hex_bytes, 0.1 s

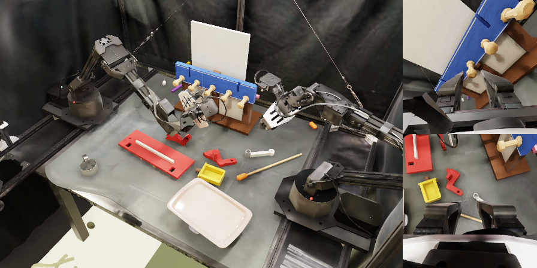R 197 641 745, -39 82 43, 72 -2 70, 24. L 19 698 974, 50 0 87, 51 81 -30, 38. Camera 855, 0 68 74, 100 0 0

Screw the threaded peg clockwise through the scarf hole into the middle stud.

8008008008008008009638008008008008008005BD
